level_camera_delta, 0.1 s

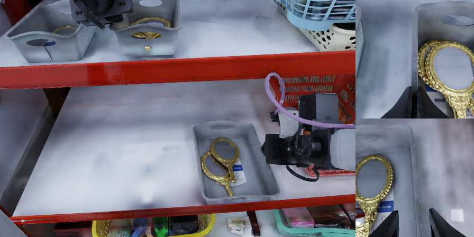R 224 470 400, -13 75 65, 99 13 5, 29. L -128 168 497, 7 64 76, 99 -15 3, 4. Camera 566, -2 67 74, 100 3 0

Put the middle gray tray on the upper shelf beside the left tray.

R500500500500500500501 L505510506498500499496
